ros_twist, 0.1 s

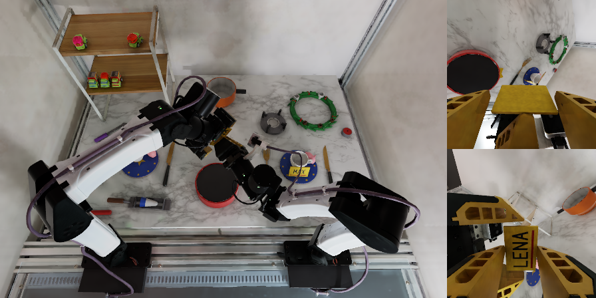R 282 -17 234, 86 50 10, 36 -45 -82, 43. L 289 -6 238, 36 -45 -82, 51 -64 58, 88. Camera -109 -6 850, 50 -1 -86, -1 -100 1

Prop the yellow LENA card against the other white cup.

right_twist: {linear: {x: -0.005, y: -0.002, z: -0.011}, angular: {x: -0.07, y: 0.03, z: 0.01}}
right_gripper: {position: 0.037}
left_twist: {linear: {x: 0.000, y: 0.000, z: 0.000}, angular: {x: 0.00, y: 0.00, z: 0.00}}
left_gripper: {position: 0.089}
